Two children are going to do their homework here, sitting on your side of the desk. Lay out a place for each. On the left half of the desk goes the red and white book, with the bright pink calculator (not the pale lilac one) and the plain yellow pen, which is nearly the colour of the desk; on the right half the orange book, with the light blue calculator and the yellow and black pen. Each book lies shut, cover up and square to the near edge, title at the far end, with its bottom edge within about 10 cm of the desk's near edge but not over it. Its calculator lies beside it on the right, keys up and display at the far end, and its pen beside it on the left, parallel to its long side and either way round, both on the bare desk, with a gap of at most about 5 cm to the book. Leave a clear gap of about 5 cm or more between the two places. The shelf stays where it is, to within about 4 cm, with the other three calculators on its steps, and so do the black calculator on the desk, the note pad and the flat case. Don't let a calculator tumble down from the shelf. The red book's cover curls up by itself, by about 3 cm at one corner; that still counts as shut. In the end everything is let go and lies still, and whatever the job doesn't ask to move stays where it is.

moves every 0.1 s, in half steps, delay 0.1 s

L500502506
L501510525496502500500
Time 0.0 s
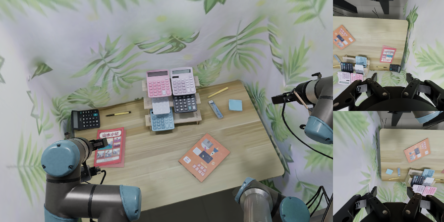C559 R610697383488587548404502473088 L431699334486587547404500471088

L501522553492504501500
L502538589485506499500
L501558624478510500500
L500584656474512499500
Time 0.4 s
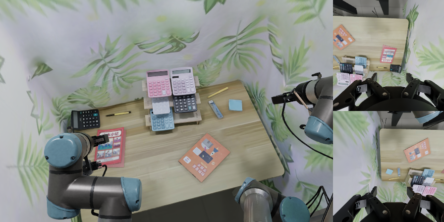C559 R610697383488587548404502473088 L432702341487589543404499473088

L498616683470514499500
L494650702465516498500
L493626659473512497500
L491652664471512498500
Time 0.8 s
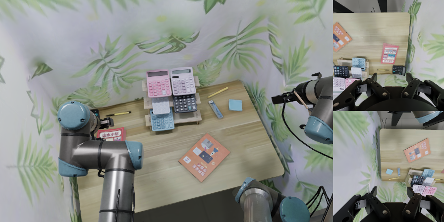C559 R610697383488587548404502473088 L431716363490594532402496479088

L487680666471514496500
L484718674467514493500
L486680636474512495500
L481704629472512494500
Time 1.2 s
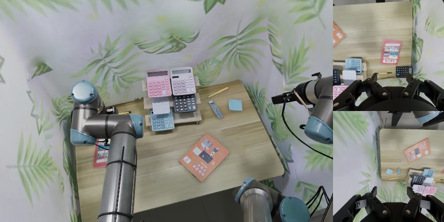C559 R610697383488587548404502473088 L430740384493598519401496485088

L481720617474512493500
L479742611471512492500
L483694584478510493500
L484694570478510493500
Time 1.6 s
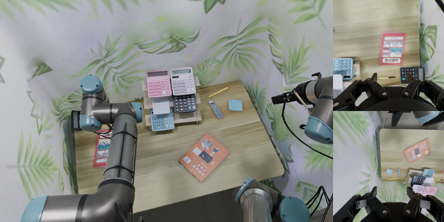C559 R610697383488587548404502473088 L428763396496599509401497490088

L485680555482508492500
L485666544483508494500
L489634532487506494500
L491592521492504497500
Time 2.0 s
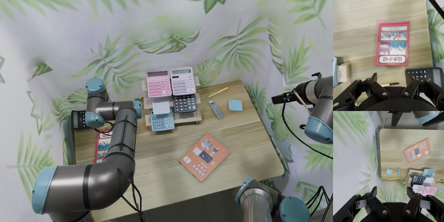C559 R610697383488587548404502473088 L426783402499600502400499493088

L494554513
L496528506
L499514503
L499508503
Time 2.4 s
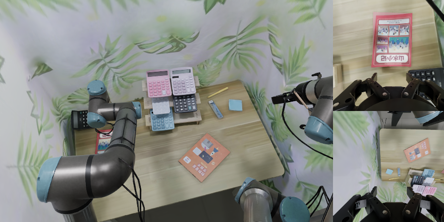C559 R610697383488587548404502473088 L426790404500600500400500494088

L498504501
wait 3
L501514502
L503526501
L504536500
L506544500
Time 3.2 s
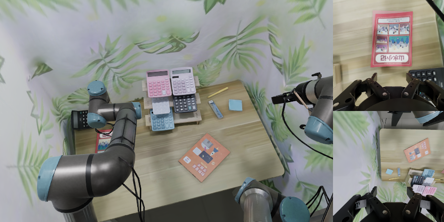C559 R610697383488587548404502473088 L426792404500600501400500494088

L508548499498502501500
L508550499
L508548499
L506542498
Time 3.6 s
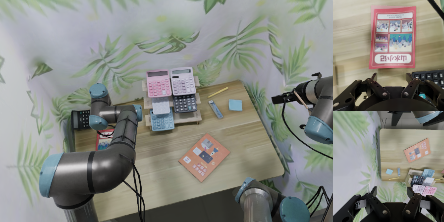C559 R610697383488587548404502473088 L426798404500600500400500495088

L504534499
L502528499
L502522499
L501516487
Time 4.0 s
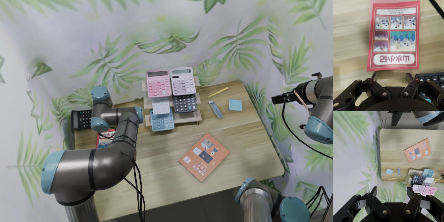C559 R610697383488587548404502473088 L427801404500600500400500495087

L503510473
L501506476
L500502468
L499498464500498500500
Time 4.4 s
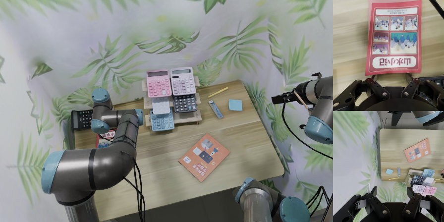C559 R610697383488587548404502473088 L427803401500600500400500495087

L497498458500496500500
L497498454500494500500
L496498452500492500500
L496498452500492500500
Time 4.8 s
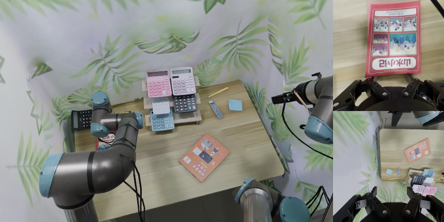C559 R610697383488587548404502473088 L427803397500600499400500494087

L496498452500492500500
L496498452500492500500
L498498449502494499500
L498498449502494499500
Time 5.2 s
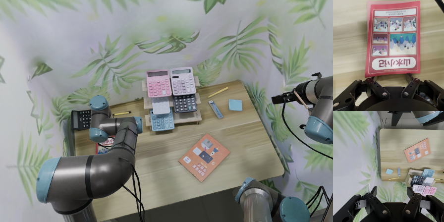C559 R610697383488587548404502473088 L426802391500600499400500491087

L498498449502494499500
L498498451500492500500
L498498451500492500500
L498498451500492500500
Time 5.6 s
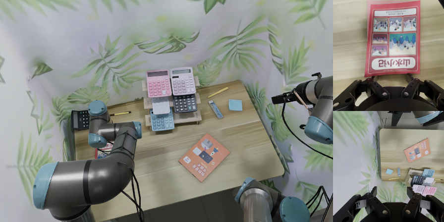C559 R610697383488587548404502473088 L426802385500600500401500488088

L500498451500492500500
L499498449500492500500
L499500449500494500500
L500500451500494500500
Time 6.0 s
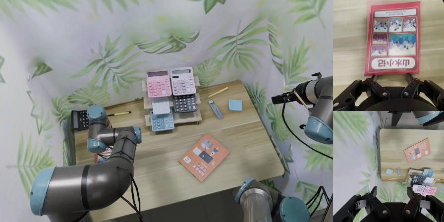C559 R610697383488587548404502473088 L426802379500600500401500485088

L500500451500494500500
L500500451500492500500
L502498450500492500500
L502498450500492500500
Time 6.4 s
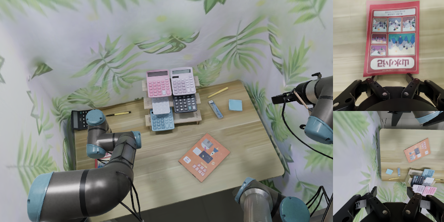C559 R610697383488587548404502473088 L426802373500600500402500482088

L502498450500492500500
L503498452500494500500
L503500452500494500500
L505500451500494500500
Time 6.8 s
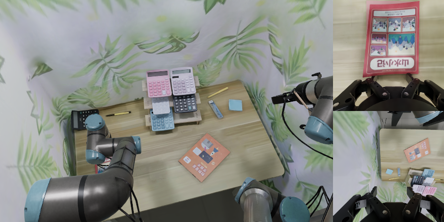C559 R610697383488587548404502473088 L426802367500600500402500479088

L504500449500492500500
L504500449500492500500
L504498449500492500500
L505498451500492500500
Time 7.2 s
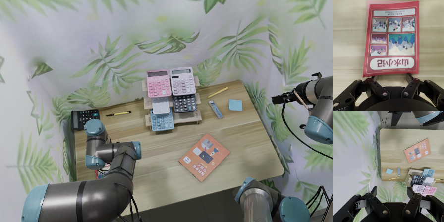C559 R610697383488587548404502473088 L427802362500600500403500477088

L501484474
L498472494
L497432503500498500460
L497398508500500500460
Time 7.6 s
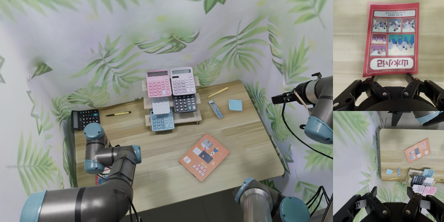C559 R610697383488587548404502473088 L427800359500600500403500474088

L498406507500500500460
L499428503
L498456501500500500460
L500476500500500500467
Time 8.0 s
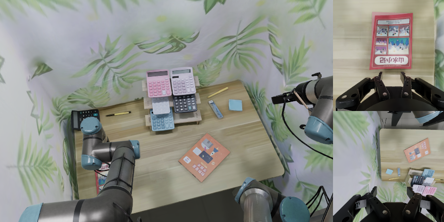C559 R610697383488587548404502473088 L427790359500600500403500474047

L500488500500500500477
L501494502500500500478
L501496502500500500491
hold
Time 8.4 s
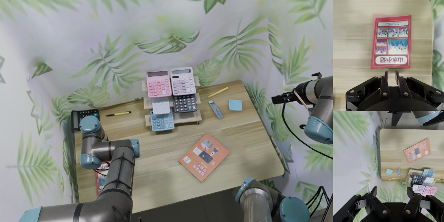C559 R610697383488587548404502473088 L426789359500600499403500474025

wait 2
L505498502
L520498507502498499500
L542498514503496501500
L569496523503492501500
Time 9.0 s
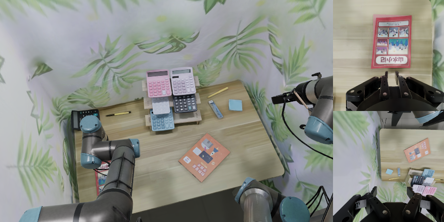C559 R610697383488587548404502473088 L429789361500600500404500474025

L601496528503490501500
L630496531503488501500
L659496533504484500500
L685496529504482500500
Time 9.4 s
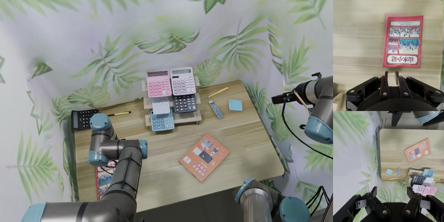C559 R610697383488587548404502473088 L440788364500600501405500470025

L706496523504480499500
L726496513506478498500
L740496499506476498500
L751496484505476496500
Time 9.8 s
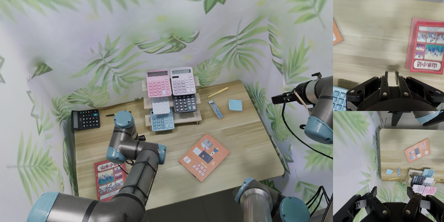C559 R610697383488587548404502473088 L466788367500600503408501462025

L756494468505476496500
L757494450504474494500
L753494432504474494500
L744494416503474492500
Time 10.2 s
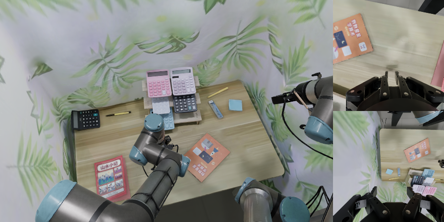C559 R610697383488587548404502473088 L497787363502600505412504452025

L733496404503476492500
L718496392502476493500
L700496386502478493500
L681496385502480493500
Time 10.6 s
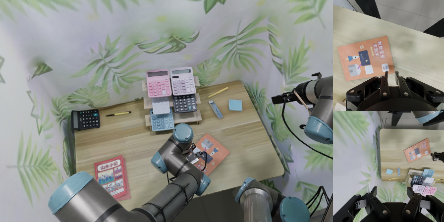C559 R610697383488587548404502473088 L528786350504600506418507443025

L658496387500482494500
L635498394500484494500
L610498406500486494500
L586498422500488494500
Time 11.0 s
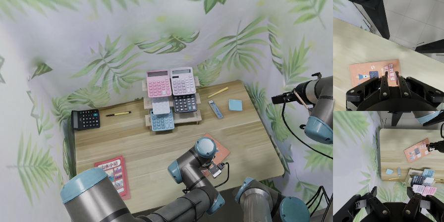C559 R610697383488587548404502473088 L545786338507600507423510437025

L559500443499492496500
L537500462499494498500
L519500478
L510500487
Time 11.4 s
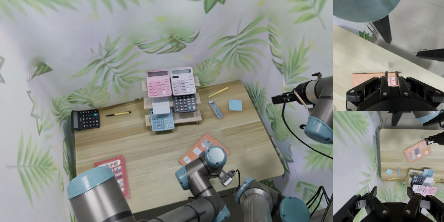C559 R610697383488587548404502473088 L551786332508599507425510435025

L504500494
hold
hold
R498506505498498501500
